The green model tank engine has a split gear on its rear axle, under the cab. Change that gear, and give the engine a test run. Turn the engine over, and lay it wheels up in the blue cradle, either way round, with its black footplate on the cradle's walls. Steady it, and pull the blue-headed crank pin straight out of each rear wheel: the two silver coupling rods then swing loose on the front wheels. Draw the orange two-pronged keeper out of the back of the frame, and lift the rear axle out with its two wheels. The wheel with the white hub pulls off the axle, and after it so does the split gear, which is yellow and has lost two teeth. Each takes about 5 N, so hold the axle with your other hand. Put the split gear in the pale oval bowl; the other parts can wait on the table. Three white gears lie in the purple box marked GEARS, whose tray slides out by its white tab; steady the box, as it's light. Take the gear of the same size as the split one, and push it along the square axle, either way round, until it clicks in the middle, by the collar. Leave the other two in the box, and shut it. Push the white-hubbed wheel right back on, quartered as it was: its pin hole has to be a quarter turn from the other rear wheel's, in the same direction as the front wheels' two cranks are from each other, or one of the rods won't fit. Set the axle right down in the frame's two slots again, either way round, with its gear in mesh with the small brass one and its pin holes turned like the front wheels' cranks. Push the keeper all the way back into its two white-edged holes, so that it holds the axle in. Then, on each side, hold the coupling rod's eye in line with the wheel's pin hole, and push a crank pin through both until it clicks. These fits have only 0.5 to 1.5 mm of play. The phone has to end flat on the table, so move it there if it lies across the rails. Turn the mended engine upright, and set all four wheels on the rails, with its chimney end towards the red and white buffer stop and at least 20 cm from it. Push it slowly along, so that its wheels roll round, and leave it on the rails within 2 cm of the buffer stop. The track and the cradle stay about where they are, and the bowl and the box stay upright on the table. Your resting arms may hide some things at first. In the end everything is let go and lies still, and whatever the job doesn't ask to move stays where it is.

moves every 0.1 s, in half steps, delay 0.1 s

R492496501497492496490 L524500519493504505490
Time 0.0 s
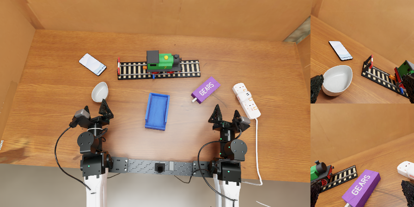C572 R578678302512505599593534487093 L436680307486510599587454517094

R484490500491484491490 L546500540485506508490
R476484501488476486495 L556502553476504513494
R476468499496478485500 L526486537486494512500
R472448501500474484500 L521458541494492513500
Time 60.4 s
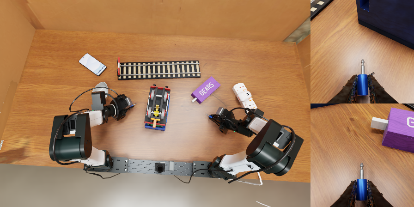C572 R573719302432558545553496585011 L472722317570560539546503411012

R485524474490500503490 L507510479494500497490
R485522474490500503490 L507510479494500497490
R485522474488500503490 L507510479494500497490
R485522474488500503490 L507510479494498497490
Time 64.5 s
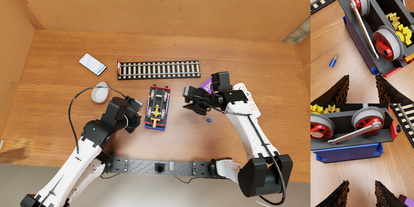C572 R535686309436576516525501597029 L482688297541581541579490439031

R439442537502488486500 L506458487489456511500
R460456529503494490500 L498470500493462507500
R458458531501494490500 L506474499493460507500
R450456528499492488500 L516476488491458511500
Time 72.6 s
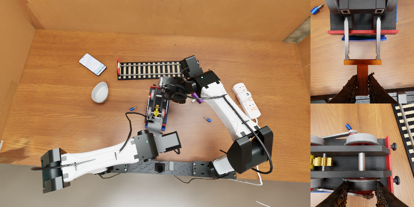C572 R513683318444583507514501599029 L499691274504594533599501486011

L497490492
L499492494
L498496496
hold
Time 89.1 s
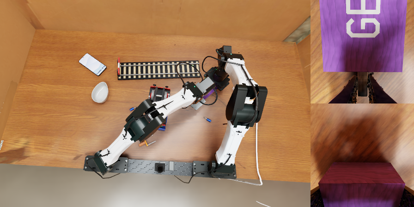C572 R580720350501600503567501426070 L553722325523596519567499426010

R500498500500500500492 L500496502502500500491
L502496500
L502496500
L502496500
L502496500
R500498502500496500490 L492496483500498500491
R500498502500494500490 L484496466502494500491
R500498504502490500490 L474496450500490500491
R500498504502488500490 L470496448500486500491
R500498502500488500490 L472496444500486500491
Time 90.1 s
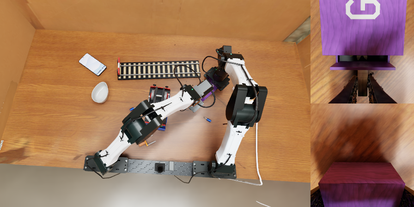C572 R580720350501600503568501427070 L550722322522595520568500427010

R500498500500488500490 L474496445500486500491
R500498502500488498490 L477496443500486500491
R500498502502488498490 L477496441500486500491
R500498502502488500490 L479496439500486500491
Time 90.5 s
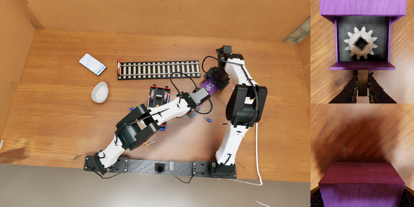C572 R580720350500600503572502431070 L546722314521595521572500430010

R500498500500488500490 L479496439500486500491
R500498500500488500490 L481496437500486500491
R500498500500488498490 L481494437500486500491
R502498502502490498490 L483494440500488500491
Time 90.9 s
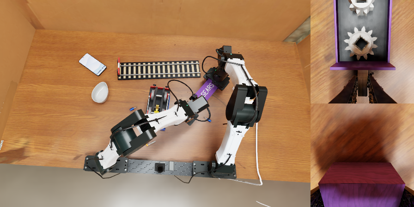C572 R580720350500600503576501435070 L543722306520595523576500435010

R502498502502492500490 L484496446500490500491
R500498502502494500490 L485494454500492500491
L490494467
R502498502502496500490 L491494471
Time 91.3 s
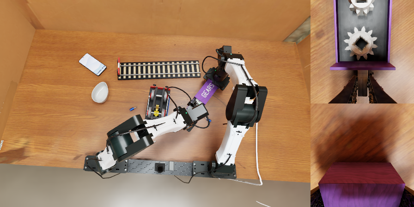C572 R580720350500600502579501439070 L541722299519595523579500438010

L491494471500496500491
L492494469
R502498502502496498490 L492494469500494500491
L492494469
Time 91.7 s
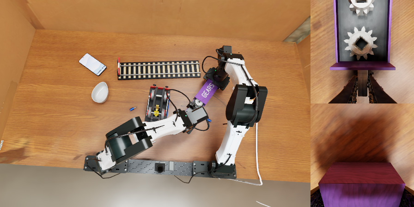C572 R580720350500600502580501440070 L540722297518595524580500439010

R502498500500496500490 L492494469
L493494475
L494494479
L496494483
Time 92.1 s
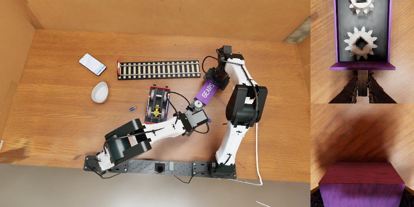C572 R580720350500600502581501441070 L539722294518595524580500441010

L496494485
L496494485
L496494485
L495494489
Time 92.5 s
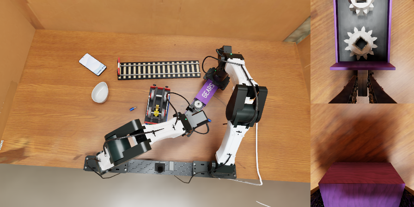C572 R580720350500600502581501441070 L539722294518595524581500441010

L499496494
L500496498
L500496498
L500496500
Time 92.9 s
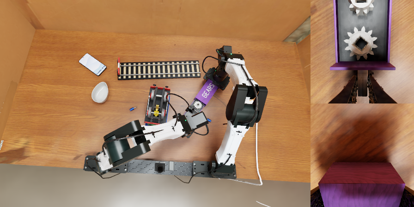C572 R580720349500600502581502442070 L539722293518595524581500441010

L502496500
L502496500
L502496500
L502496500
L502496502
L502498502
L502498500
R500498502502500498520 L502498502500500498540
R500498502502500498520 L502498502500498498540
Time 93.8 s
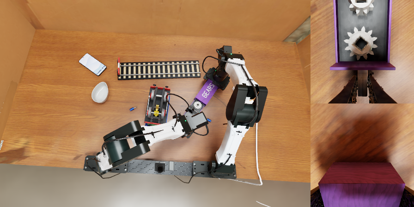C572 R580720350500600503581502442073 L539722292518596524581500441016

R498498500500500500513 L502500500500500500540
R497498496 L500508500500500502516
R498498496 L500510500500500502507
R498498496 L500510500
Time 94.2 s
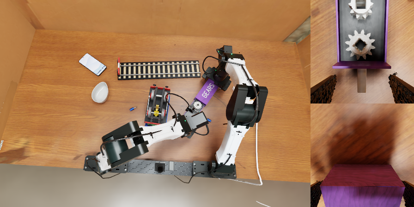C572 R580720350500600504581502441088 L539720292519595524581499441062

R498498498 L500510500
R498498498 L500510500
L500508500
L498508500
L498508502
L498508502
R498476498 L498486500
R498454496 L498460502
R500432504 L499422506502506498500
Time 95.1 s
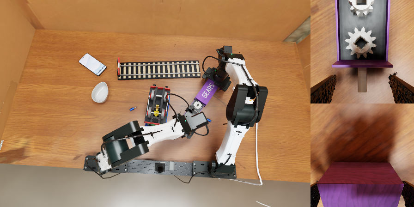C572 R580720349500600501581501441088 L537721292516596523581501441062

R500414516508500499500 L512382514505512489500
R500430520510500497500 L518360518508518483500
R500456516510500497500 L520354519509524479500
R501480510506500499500 L514364518508526481500
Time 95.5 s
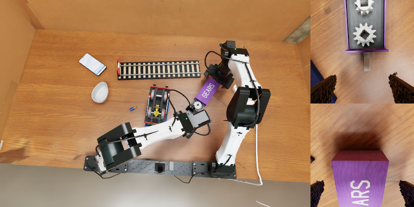C572 R580711349500600501581501441088 L536710291515596522578502437062

R499486506 L508402517506520485500
R499486506 L504402517506520487500
R499486506 L498396516506522487500
R499486506 L498376518506526485500
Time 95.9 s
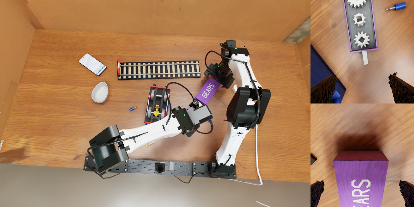C572 R580710349500600502581501441088 L536699292519596522571502430062

R499488506 L504392517506520483500
R500490504 L486400516508528481500
R500494502 L462410516508536483500
L462424514508532485500
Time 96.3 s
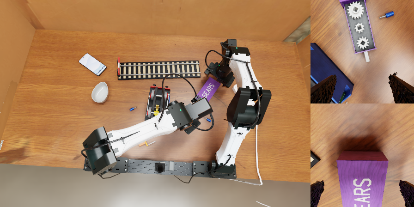C572 R580709350500600503581502441088 L535687294525594521563501423062

L444442509508540487500
L429468504505546491500
L413478506507552491500
L415476506510556485500
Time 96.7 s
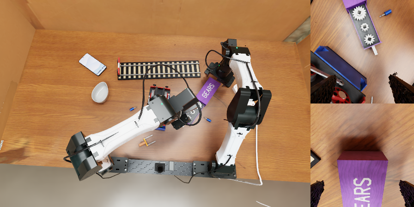C572 R580709350500600503581502441088 L528680296532593520552501415062

L444478497508546487500
L446484496508548487500
L438492497508550487500
L442492497507542489500
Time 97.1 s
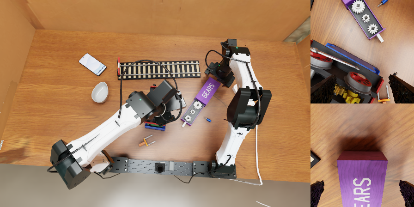C572 R580709350500600503581502441088 L516679298539591516535502406062

L442488495510546485500
L436490492508550485500
L442492493506544487500
L455488491510544485500
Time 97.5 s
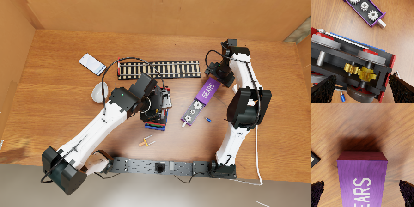C572 R580709350500600503581502441088 L504680301543590511519502402062

L461488489510542485500
L459488489508538485500
L467488492508534485500
L479488489508528487500
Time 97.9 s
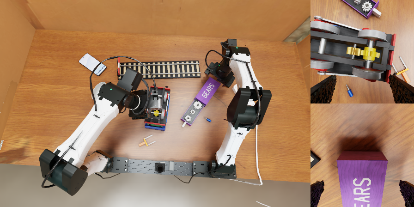C572 R580709350500600503581502441088 L495681301547588504501504400062

L489496491506522487500
L493502489503518488500
L493506489501514490500
L495508491501512490500
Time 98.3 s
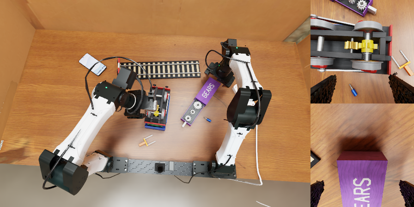C572 R580709350500600503581502441088 L492682301549587502492506401062

L497508496501512490500
L496510498501510490500
L498506496501508490500
L501502494499506490500
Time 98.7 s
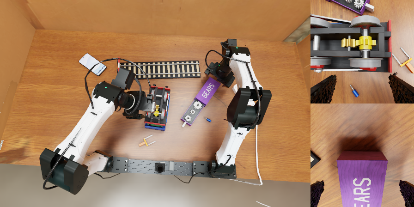C572 R580709350500600503581502441088 L491684301549587500487508401062

L501498494499504490500
L500496496499502492500
L500496496499502492500
L500496496499502492500
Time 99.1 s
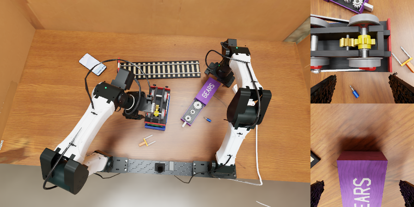C572 R580709350500600503581502441088 L491684301550587500486508401062

L502496496499502492500
L502494496
L502494498
L500496498
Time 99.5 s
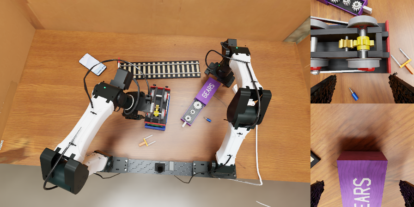C572 R580709350500600503581502441088 L492684300553585499485507401062

hold
hold
L498496502
hold
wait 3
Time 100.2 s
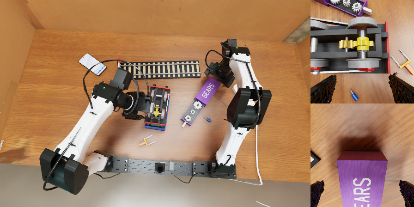C572 R580709350500600503581502441088 L492684300553585499485508401062

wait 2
L506508499498498500500
L512518497
L515528496
L513530492494498501500
L513526490494498503500
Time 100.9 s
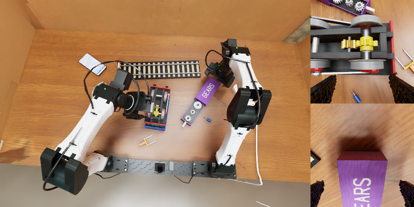C572 R580709350500600503581502441088 L492685302554584501486510401062

L511520491494500503500
L511520493494500503500
L513524493496500503500
L513530492494500503500
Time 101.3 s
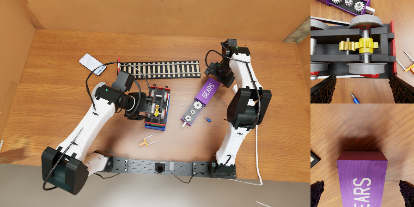C572 R580709350500600503581502441088 L493687301555584501486510401062

L513532492491498505500
L509526493493498505500
L507522493493498505500
L505520493491500505500
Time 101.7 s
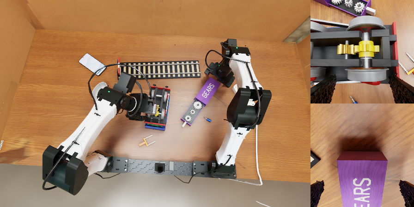C572 R580709350500600503581502441088 L495689301555583501487510401062

L505518493493500505500
L505518495493500505500
L505518495493500505500
L502516496493500505500
